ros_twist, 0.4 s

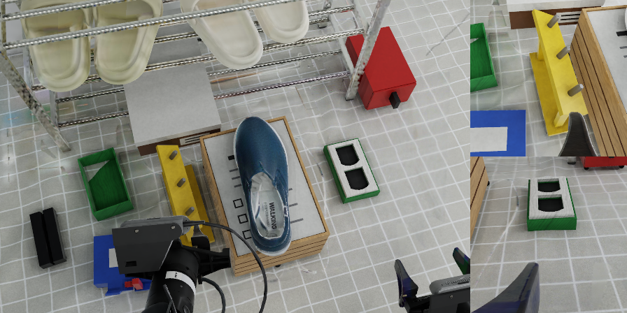R 170 -297 117, 93 -2 -38, -2 -100 0, 100. L 265 106 257, 74 -15 -66, -15 -99 7, 39. Camera 19 79 997, 43 -10 -90, -22 -98 0

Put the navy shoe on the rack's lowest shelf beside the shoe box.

right_twist: {linear: {x: 0.000, y: 0.000, z: 0.000}, angular: {x: 0.00, y: 0.00, z: 0.00}}
right_gripper: {position: 0.100}
left_twist: {linear: {x: -0.003, y: -0.117, z: -0.008}, angular: {x: 0.07, y: -0.03, z: -0.04}}
left_gripper: {position: 0.038}
